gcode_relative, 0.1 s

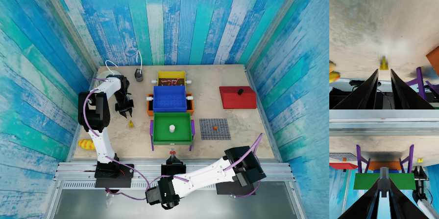R 41 2 127, 76 1 -64, 0 100 1, 15. L 302 260 56, -32 -11 -94, 28 -96 2, 26. Camera -108 22 852, 49 3 -87, 1 -100 -2

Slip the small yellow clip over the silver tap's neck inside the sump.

T1 G91 G1 X0.0 Y0.0 Z0.0 A0.0 B0.0 C0.0 S0.0
T2 G91 G1 X-2.1 Y-0.5 Z-5.2 A0.0 B-0.2 C0.0 S24.3
